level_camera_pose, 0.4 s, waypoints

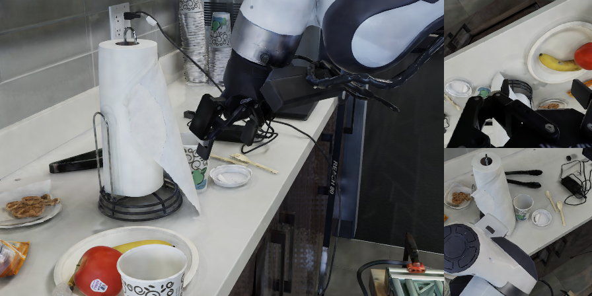R 4 300 775, -27 93 24, -72 -3 -70, 89. Camera 502, 0 36 93, 100 0 0
R501575444473593524428497430089

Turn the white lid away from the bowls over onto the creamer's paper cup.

R503574450470591530430500428089
